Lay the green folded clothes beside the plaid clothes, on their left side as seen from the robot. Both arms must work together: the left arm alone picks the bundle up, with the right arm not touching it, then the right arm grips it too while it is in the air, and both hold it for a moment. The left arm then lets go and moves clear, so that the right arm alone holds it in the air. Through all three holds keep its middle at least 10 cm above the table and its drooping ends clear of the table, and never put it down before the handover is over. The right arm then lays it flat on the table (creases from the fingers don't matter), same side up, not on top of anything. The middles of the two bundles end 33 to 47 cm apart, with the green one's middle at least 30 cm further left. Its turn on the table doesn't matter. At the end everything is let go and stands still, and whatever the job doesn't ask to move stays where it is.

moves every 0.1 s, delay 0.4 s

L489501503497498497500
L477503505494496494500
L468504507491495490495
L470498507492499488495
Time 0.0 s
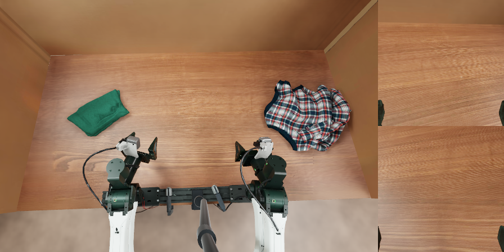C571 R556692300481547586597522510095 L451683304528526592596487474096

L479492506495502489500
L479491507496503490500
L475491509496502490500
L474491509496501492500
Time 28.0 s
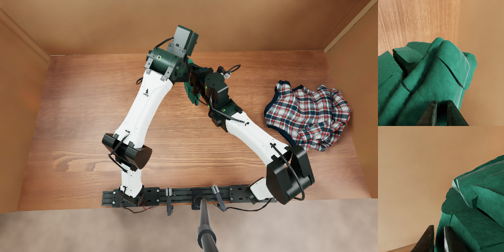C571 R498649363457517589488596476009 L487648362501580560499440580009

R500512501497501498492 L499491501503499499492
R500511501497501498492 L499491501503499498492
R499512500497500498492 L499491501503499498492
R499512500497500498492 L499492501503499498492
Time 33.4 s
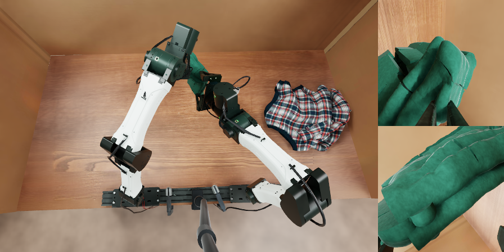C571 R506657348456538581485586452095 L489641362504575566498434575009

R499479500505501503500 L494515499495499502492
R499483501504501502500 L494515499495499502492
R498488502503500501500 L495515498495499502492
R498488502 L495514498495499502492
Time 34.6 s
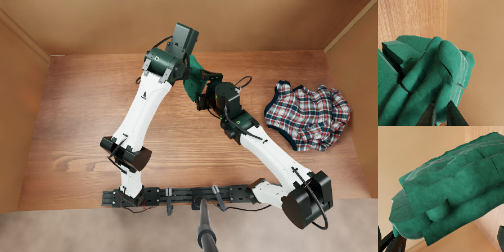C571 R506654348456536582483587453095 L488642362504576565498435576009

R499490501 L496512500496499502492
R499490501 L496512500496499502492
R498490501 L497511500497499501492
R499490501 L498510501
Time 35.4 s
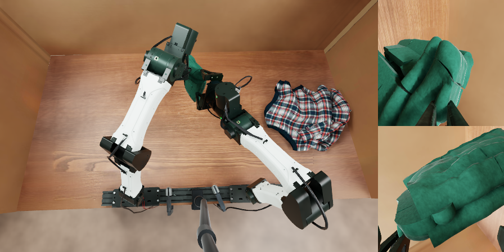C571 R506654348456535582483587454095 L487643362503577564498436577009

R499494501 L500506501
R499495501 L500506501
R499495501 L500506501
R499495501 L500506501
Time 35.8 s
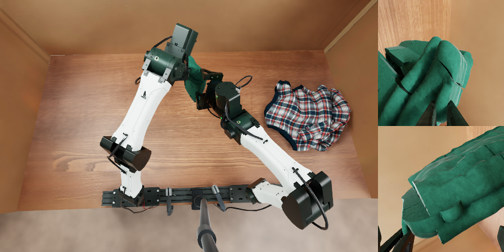C571 R506653348456535583483587454095 L487643362503577564498436577009

R499496501 L500506501
R499496501 L500506500
R499497501 L501506500
R499496501 L501506500
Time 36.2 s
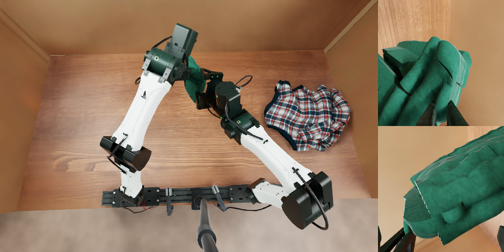C571 R506653348456534583483587454095 L487643362502577564498436577009

R499496501 L501505501
R499496501 L501505501
R499496501 L501505501
R499496501 L501505500
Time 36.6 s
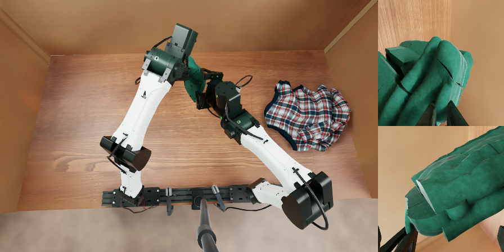C571 R506653348456534583483587454095 L487644362502577564498436577009

R499498500 L501505501
L501505501
L501504501
L501504501
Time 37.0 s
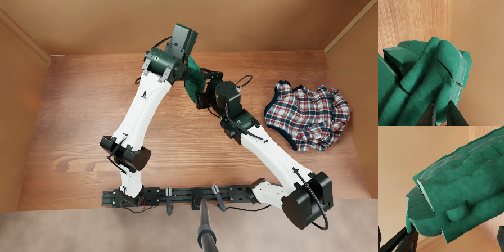C571 R506652348456534583482588455095 L487644362502577564498436577009

L501504501
L501504501
L501504501
L501503501
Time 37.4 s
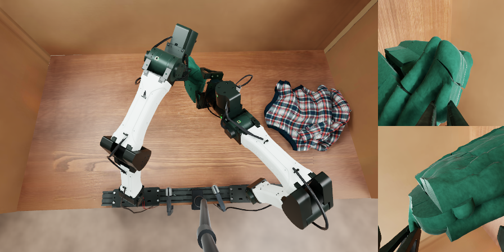C571 R506652348456534583482588455095 L487644362502577564498436577009

L501503501
L501503501
L501503501
L501502501
hold
L501502501
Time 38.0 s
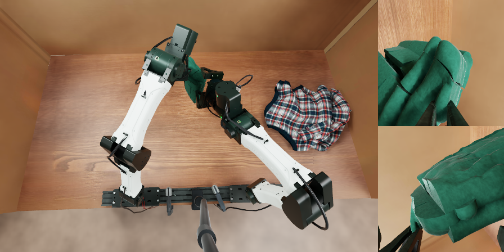C571 R506651349456533583482588456095 L487644362502577563498437577009

R502497491
R504493483
R504495483 L501502501
R503500482 L501502501
R502511484496500498500
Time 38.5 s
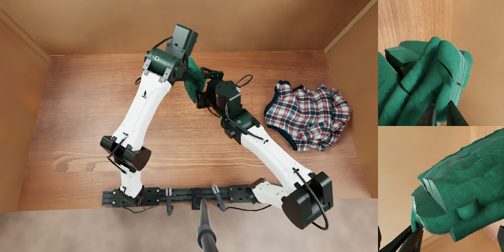C571 R506651348456533584482588456095 L487644362502577563498437577009

R502514484495500498500
R502513485495500498500
R501512487495500499500
R501513488495500499500
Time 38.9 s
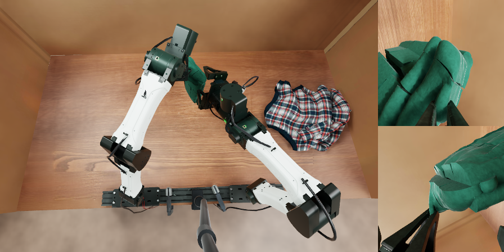C571 R508644344456529585481589459095 L487644362502577563498437577009

R500514488495500499500
R501515488495500499500
R500515490495500499500
R500516493495500499500
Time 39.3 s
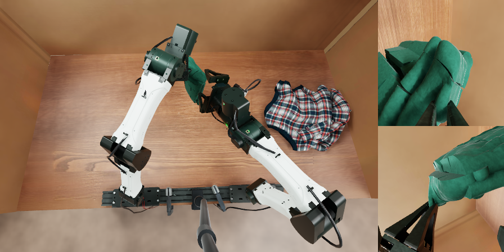C571 R508643340456529585481589460095 L487644362502577563498437577009

R499517495495500499500
R499518496495500499500
R499518495495500499500
R499517496495500499500
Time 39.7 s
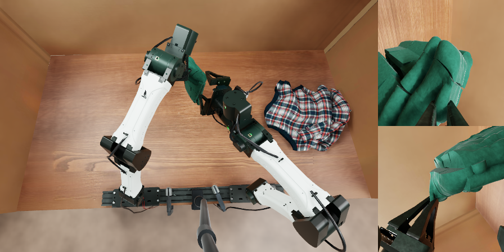C571 R509642338456529585481590460095 L487644362502577563498437577009

R499517496495500499500
R499516496495500499500
R499516496495500499500
R499516496495500499500
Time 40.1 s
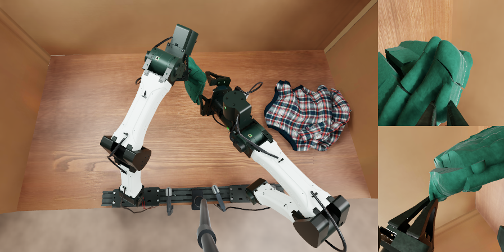C571 R509642338456529585481590460095 L487645362502577563498437577009

R498516496495500499500
R498516496495500499500
R499513497496500500500
R500513498496500500500
R499513498496500500500
R499512498497500499500
R499511498497500499500
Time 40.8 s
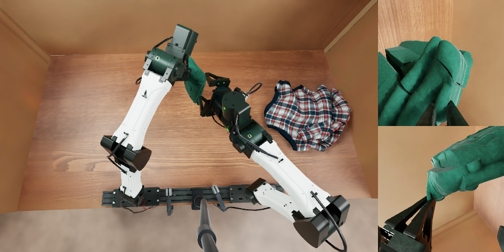C571 R509643338457530585482589459095 L487645362502578563498437578009

R499512498497500499500
R499511498497499499500
R499511498497499499500
R499511498497499499500
R499511498497499499500
R499511498497499499500
R499510498497499500500
R499506498
R499504499
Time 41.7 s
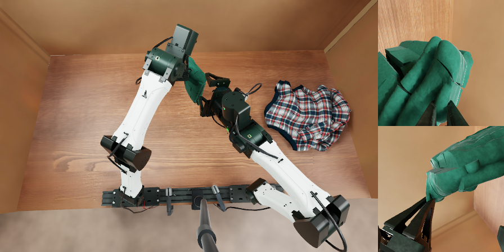C571 R509644338457531585481589458095 L487645362502578563498437578009

R499502499
R499502499
R499502499
hold
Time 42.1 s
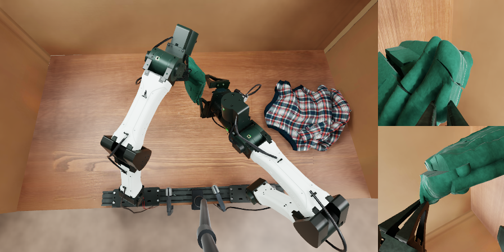C571 R509646337457533584482588457095 L487645362502578563498437578009

R493506506502503499500
R487510513505507498500
R481518522507511496500
R482529529506515493500
R489528533505514493500
R497522534504512493500
R502512525503508495500
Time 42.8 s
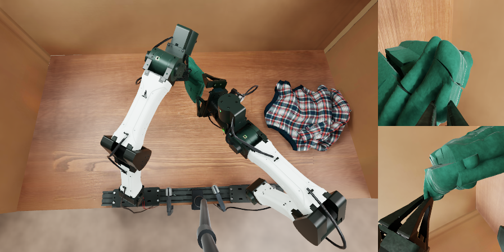C571 R504645340458526587480591463095 L487645362502578563498437578009

R502504524502505497500
R502495524503503499500
R502494527503503500500
R502494523503502500500
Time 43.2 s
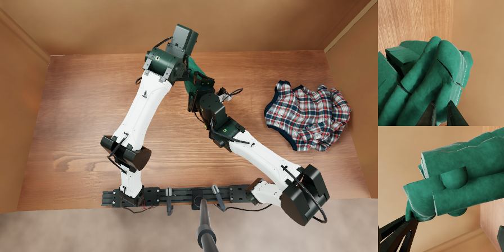C571 R500655348469526591482593467095 L487645362502578563498437578009

R499494520
R499493518
R499493518
R499494518
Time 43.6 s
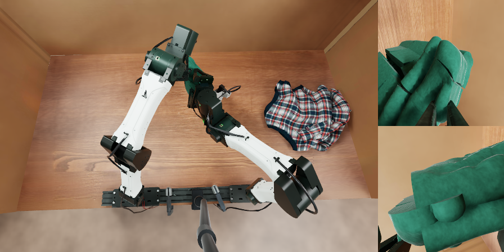C571 R501656353472526592482593468095 L487645362502578563498437578009

R499495518
R498495517
R498494514
R498493511
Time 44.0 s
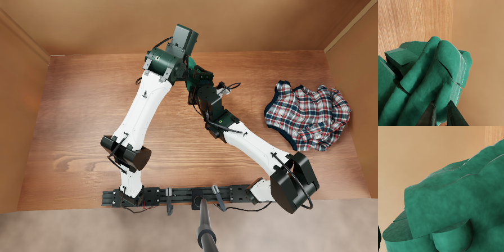C571 R501656356472526593482593469095 L487645362502578563498437578009

R499492510
R499492509
R499493509
R499493509
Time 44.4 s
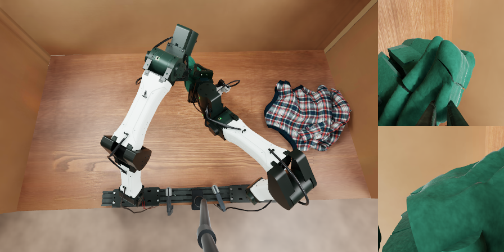C571 R501657358472526592482593468095 L487645362502578563498437578009

R499493509
R499493509
R499493509
R500495508
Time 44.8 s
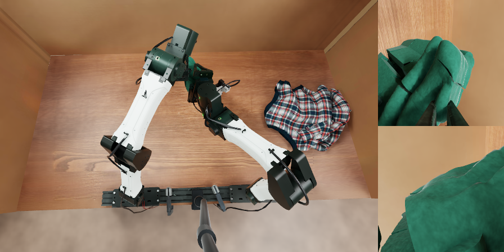C571 R501657358472526592482593468095 L487645362502578563498437578009

R500497505
R500499503
R500499502
R500499502
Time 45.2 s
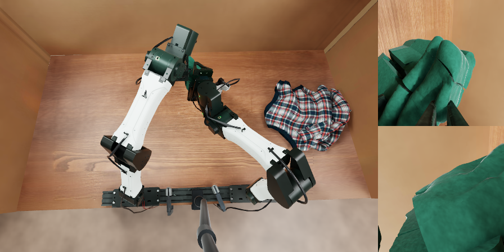C571 R500656359472524593482594470095 L487645362502578563498437578009

R501499502
R501499502
hold
hold
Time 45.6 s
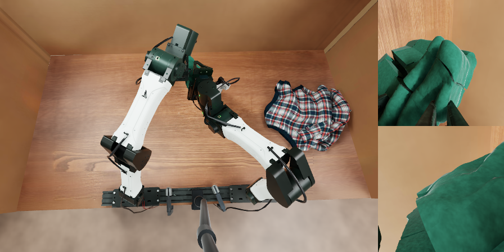C571 R500656360472524593482594470095 L487645362502578563498437578009

hold
hold
hold
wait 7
R500500500500500500460
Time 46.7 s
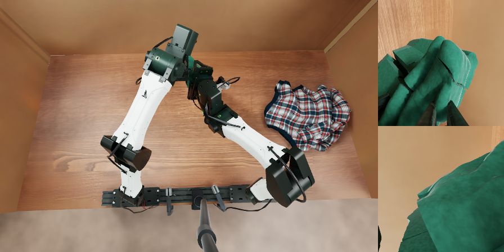C571 R500655360472524593482594470095 L487645362502578563498437578009

R500500500500500500460
R500500500500500500460
R500502499499500499460
R500504498498500499460
R500503498499500499460
R500503498499500499460
